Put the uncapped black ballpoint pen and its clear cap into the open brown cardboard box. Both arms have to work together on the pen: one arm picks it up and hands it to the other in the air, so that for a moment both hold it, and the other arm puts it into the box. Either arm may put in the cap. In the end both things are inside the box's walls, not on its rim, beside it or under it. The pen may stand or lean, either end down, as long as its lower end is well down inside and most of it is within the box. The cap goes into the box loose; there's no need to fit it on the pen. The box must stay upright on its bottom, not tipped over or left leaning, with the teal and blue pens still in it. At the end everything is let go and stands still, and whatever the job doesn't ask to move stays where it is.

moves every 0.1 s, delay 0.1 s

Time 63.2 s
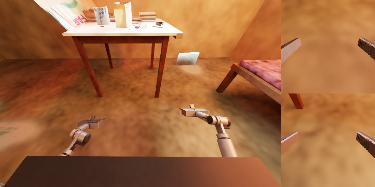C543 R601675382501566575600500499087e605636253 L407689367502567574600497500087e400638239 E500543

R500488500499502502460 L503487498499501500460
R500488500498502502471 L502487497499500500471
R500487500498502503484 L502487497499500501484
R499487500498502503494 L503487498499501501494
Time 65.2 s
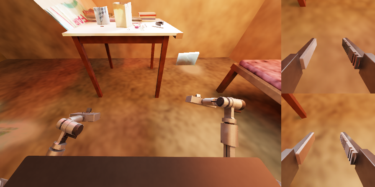C543 R601648380502575566597516480041e600630271 L412660361505572569600498496042e398638247 E500543

R499487500499502502500 L503487498499501501500
R500488500499502502500 L502487498
R500488500499502502500 L502487498
R500488500498503502500 L502487497499500500500
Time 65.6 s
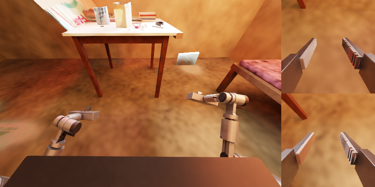C543 R601643380501576565595518477041e599627275 L413655360505573568600499495042e399637251 E500543

R499488500498503502500 L503487497
R499487500499502502500 L503486498499501500500
R500487500499502502500 L502486498
R500487500498503502500 L503486498499501500500
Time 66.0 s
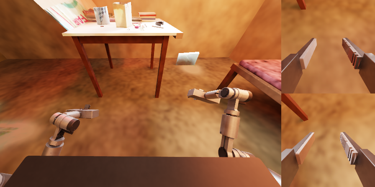C543 R601637380501578563594521472041e599624280 L414649359505574567600499494042e399636255 E500543

R499487500498503502500 L503486498
R499488501499502502500 L502487498
R500488500499502502500 L502487498499501500500
R500488500498503502500 L503487498
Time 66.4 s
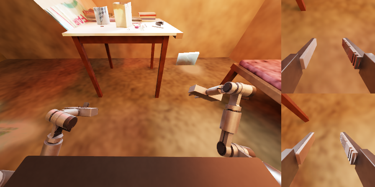C543 R600632380501579561592523468041e598621285 L415644358505575565600499493042e400635260 E500543

R499487500498503502500 L503486498
R499487500499502502500 L503486497499501501500
R500487500499502502500 L502486498
R500488500498503502500 L502486498
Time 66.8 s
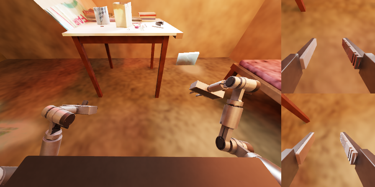C543 R600627380501581559590525464041e597617289 L416638357505576564600500492042e401633266 E500543

R500488500498503502500 L503486497499501500500
R500488500499502502500 L503487498
R500488500499502502500 L503487498
R499488500498503502500 L502487498499500500500e510494514
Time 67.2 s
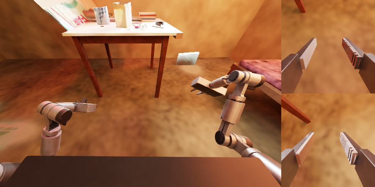C543 R600622379501582557588527461041e597614293 L417633356506577564600500491042e402631271 E500543

R499487500498503502500 L502486498e511493516
R500487500498503501500 L503485498499501500500
R500487500499503501500 L503486498
R499487500499503502500 L503486498
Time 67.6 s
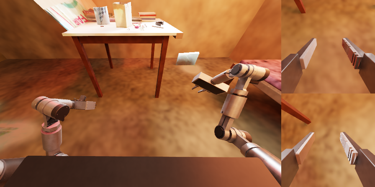C543 R600617379501584555585528456041e596609297 L418627355506578562600500490042e405628277 E500543

R499487500498502502500 L503486497499501500500
R500488500498502502500 L502487498
R500488500499503502500 L502487498
R499488500499503502500 L503487498499500500500
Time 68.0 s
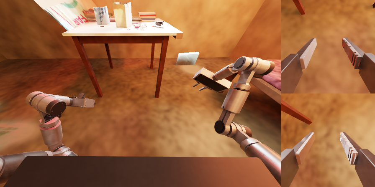C543 R600611379501585553582529451041e596603302 L419621354507579561599500489042e408624284 E500543

R499488500498503501500 L503486498e511489515
R500487500498503501500 L503485498499501500500e512489515
R500487499499503502500 L503486497
R500487499499503502500 L503486497
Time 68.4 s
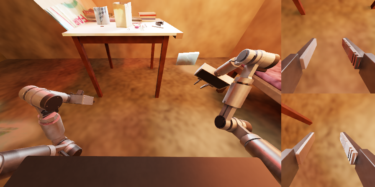C543 R600606379501586551580530448041e595599304 L420616353507580560599500489042e411620289 E500543

R500487500498502502500 L503486498499501500500
R499488500498502501500 L502487498
R499488500499503501500 L502487498
R500488500499503502500 L503487498499501501500
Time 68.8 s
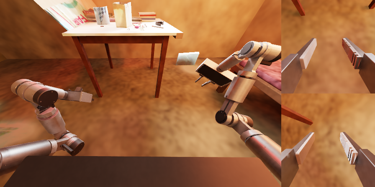C543 R600601379501587549577531444041e595593307 L421610351507580559599500487042e413615294 E500543

R500488500498503502500 L503486497
R500488500498503501500 L503486497
R499486500498503501500 L502485497499501500500
R499485500498503501500 L502485498
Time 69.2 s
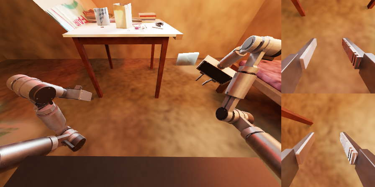C543 R599599378501589546573531439041e594590309 L422607350507581558599501486042e415612297 E500543

R500485500499502502500 L503485498e507483498
R500486499499502502500 L503486497499500500500e508484499
R500487499498503501500e494482500 L503486497
R500486500498503501500 L502485497499501500500
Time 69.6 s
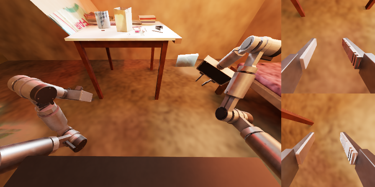C543 R599601378501590544570531435041e594590309 L423608349508582557599501486042e417612296 E500543

R499486500498503502500 L502485497
R499486500498503501500 L503484497499501500500
R499485500499503501500 L503484497
R500485500499503502500 L502485497499501500500
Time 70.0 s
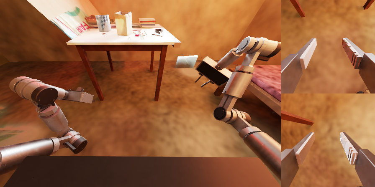C543 R599602378501591542567531432041e592590309 L424610348508582556599500485042e417613296 E500543

R500486499498503501500 L502485498498501501500
R500486499498503501500 L502486498
R499486500499503501500 L503486497e508484497
R499486500499503501500 L503485497e509484497
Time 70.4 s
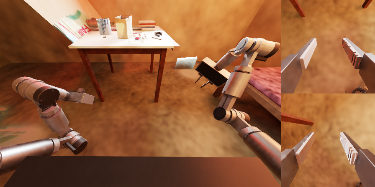C543 R599604378501592540562531428041e591590309 L425611347508584554599501484042e418614295 E500543

R500486500498503501500 L503485497499501500500
R500486500498503501500 L502485497
R499485499498503502500 L502484497499500500500
R499486499498503502500 L503485497
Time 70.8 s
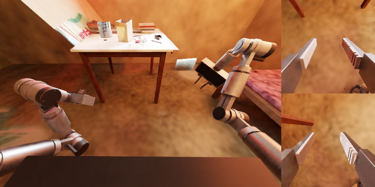C543 R599606378501593538559530425041e591590309 L426612346508584553599501483042e420615294 E500543

R500486500499503501500 L503485497499501500500
R500487500499502501500 L502486498
R500486500498502501500 L502485498499501500500
R500485500498503501500 L503485497
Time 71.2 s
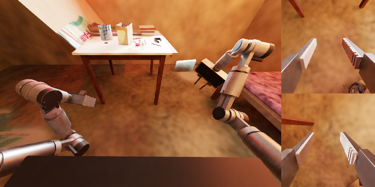C543 R599608377500594535555529421041e590590309 L427614345509585552598501482042e421615293 E500543

R500485500499503501500 L503484497499500500500e509482497
R499486499498503501500 L502485497498501500500e510482498
R499486499498503501500 L503485497
R500485500498503501500 L503485497
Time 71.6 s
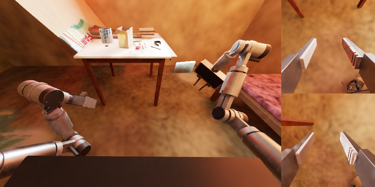C543 R598610377500595533550528418041e590590309 L428615343509586551598500481042e423616292 E500543

R500486500498503501500 L503485497499500501500
R500486500499503501500 L502485498
R499487500499503501500 L502486498499501500500
R499486499498503501500 L502486497
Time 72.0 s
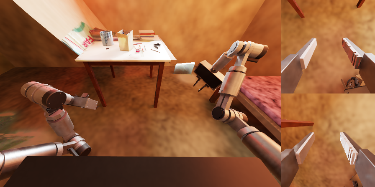C543 R598611377500595531546527416041e590589309 L429617342509586550598501480042e424617291 E500543

R500485499498503501500 L503485497
R500485500499503501500 L503484497499501500500e509482497
R500486500499503501500 L502485497e510481497
R499486500498503500500 L503485497499500500500
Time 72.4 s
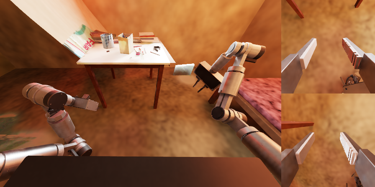C543 R598613377500596529542526413041e589589309 L430618341510587549598501479042e425617290 E500543

R500486500498503500500 L503485497
R500486500498503501500 L502485498499501500500
R499486499498503501500 L502486498
R499486499499503501500 L503485497499501500500
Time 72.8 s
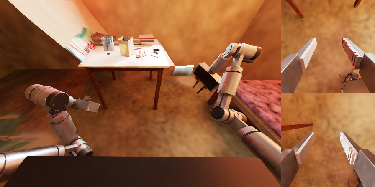C543 R598616377501597525537523410041e589589309 L431621340510588547598501478042e427619288 E500543

R500486500499503501500 L503485497e509482497
R500486500498503501500 L502485497499500500500e510481496
R500485500498503501500 L502485497498500500500
R499485499498503500500 L503484497
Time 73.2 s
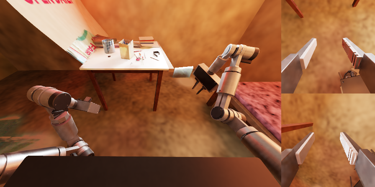C543 R598617376500597524533522408041e589589309 L432622339510588546597500478042e429619286 E500543

R499485499498503500500 L503484497
R500487500499503501500 L502486497499501501500
R500487500499503501500 L502486497
R500486500498503500500 L503485498e509482495
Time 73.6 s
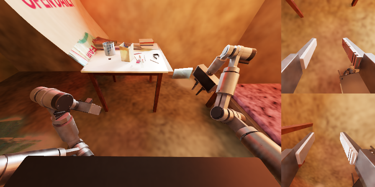C543 R598619376500598521528520406041e588589309 L433623338510589544597501476042e430620285 E500543

R500485500498503500500 L503485498499501500500e511481493
R499485499498503501500 L503485497
R499486499498503501500 L502485497499501500500
R500486500499504501500 L502485497
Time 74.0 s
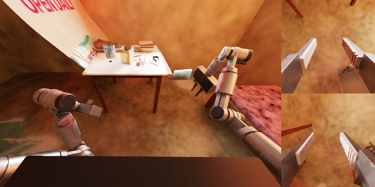C543 R598622376500598518523518404041e588589309 L434626336510590543597501476042e433621282 E500543

R500485500499504500500 L503484497499500500500
R500486500498503500500 L503486497e509481495
R500486500498502501500 L502486497499501500500e510481494
R500486499499503501500 L502485497
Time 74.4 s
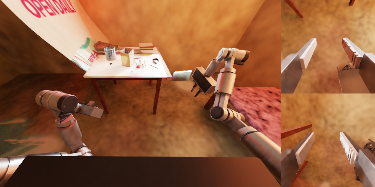C543 R597624376500599516518516403041e588589309 L436628335510590542597501475042e434622280 E500543

R499486499499503500500 L503484497499501500500
R499486500498503500500 L503485498
R500485500498503500500 L502485497499500500500
R500485500498503500500 L502485497498500500500e507479494
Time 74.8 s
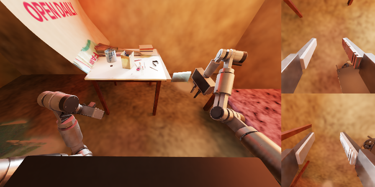C543 R597626376500599514514514402041e588589309 L437629334511591540597500474042e436622278 E500543

R500486499498503501500 L503485497e509479494
R500486499498503501500 L503485497499501500500
R500486500499503500500 L502486497
R500486500499503500500 L502485497
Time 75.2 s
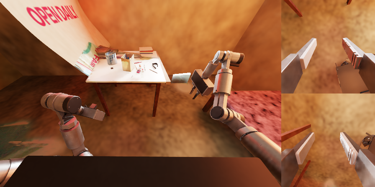C543 R597629375500599512510511401041e588589309 L437632333511592539596500473042e438623276 E500543

R499486500498504500500 L502485497499501501500
R499485500498504500500 L502485497
R500485499498503500500 L503484498499500500500e506479493
R500485499498503500500 L503485497498500500500e507479494
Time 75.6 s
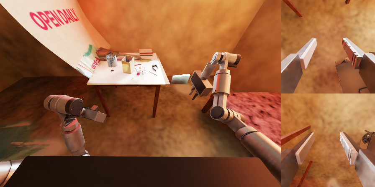C543 R596632375500600509504509400041e588589309 L439634332510592538596501472042e438624274 E500543

R500485500498503501500 L503485497
R500486500499503501500 L502485497
R500486500499503500500 L502485497499501500500
R499487500498503500500 L502486498
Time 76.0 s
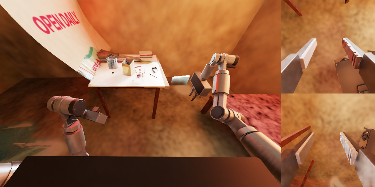C543 R596634375500600507499507400041e588588309 L440636331511593536596500472042e439624271 E500543

R499485500498503500500 L502485497499501500500
R500485500498503500500 L503485497
R500485499498503500500 L503484497499501500500
R500485499498503500500 L502484497
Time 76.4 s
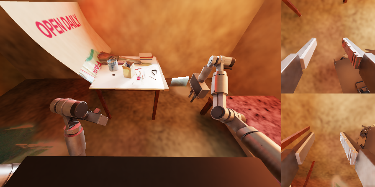C543 R596638375500600504494504400041e589589309 L441639329511593535596499470042e439626269 E500543

R500486500498503500500 L502485497499501501500
R500486500499503500500 L502486497
R499486500499503500500 L502485497
R499487499498503500500e501474500 L503486498499500500500e500478490
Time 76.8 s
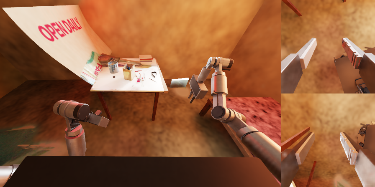C543 R596640375500600502489502401041e589588309 L442641328511594534595500469042e439627266 E500543

R500485500498503500500e502469500 L502485497e499475488
R500490500e502480500 L501490498
R500496500 L501496499
hold
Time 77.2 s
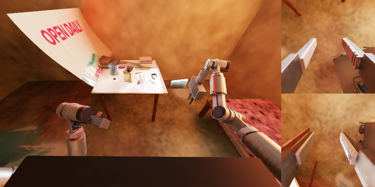C543 R596644375500600501486501401041e589589309 L443645328511594533595500469042e439629264 E500543

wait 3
B505500500
B510500500
B515500500
B518500500
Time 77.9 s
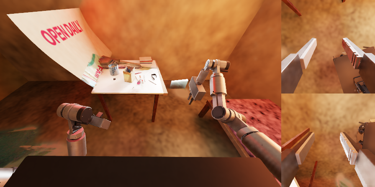C543 R596644375500600501486501401041e590589309 L443645327511594533595500469042e439629263 E500543

B519500500
B518500500
B518500500
B518500500
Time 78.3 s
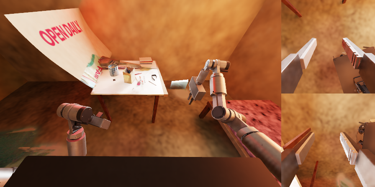C543 R596644375500600501486501401041e590589309 L443645327511594533595500469042e439629263 E500543

B519500500
B519500500
B519500500
B519500500
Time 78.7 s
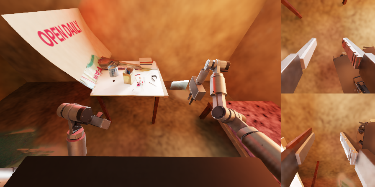C543 R596644375500600501486501401041e590589309 L443645327511594533595500469042e439629263 E500543

B518500500
B518500500
B518500500
B519500500
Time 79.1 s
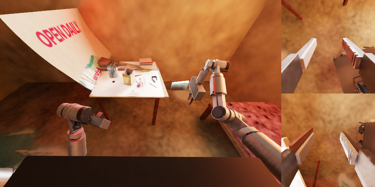C543 R596644375500600501486501401041e590589309 L443645327511594533595500469042e439629263 E500543

B519500500
B519500500
B519500500
B518500500
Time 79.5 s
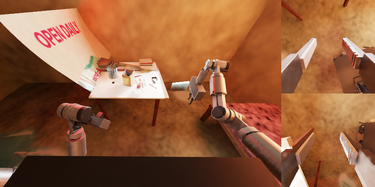C543 R596644375500600501486501401041e590589309 L443645327511594533595500469042e439629263 E500543

B518500500
B518500500
B519500500
B519500500
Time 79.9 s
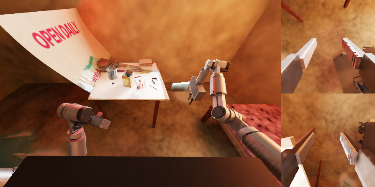C543 R596644375500600501486501401041e590589309 L443645327511594533595500469042e439629263 E500543

B519500500
B519500500
B519500500
B518500500
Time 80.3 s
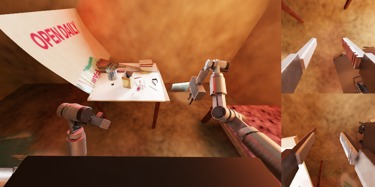C543 R596644375500600501486501401041e590589309 L443645327511594533595500469042e439629263 E500543

B518500500
B518500500
B519500500
B519500500
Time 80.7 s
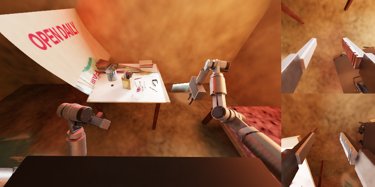C543 R596644375500600501486501401041e590589309 L443645327511594533595500469042e439629263 E500543

B519500500
B519500500
B518500500
B518500500
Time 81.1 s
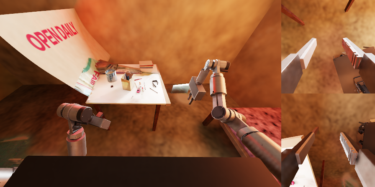C543 R596644375500600501486501401041e590589309 L443645327511594533595500469042e439629263 E500543

B518500500
B519500500
B519500500
B519500500
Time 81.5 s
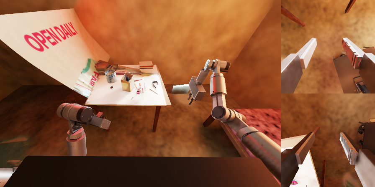C543 R596644375500600501486501401041e590589309 L443645327511594533595500469042e439629263 E500543

B519500500
B518500500
B518500500
B518500500
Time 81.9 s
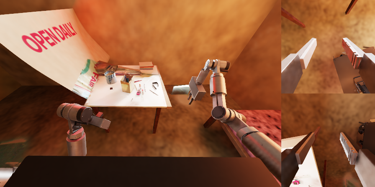C543 R596644375500600501486501401041e590589309 L443645327511594533595500469042e439629263 E500543

B519500500
B519500500
B519500500
B519500500
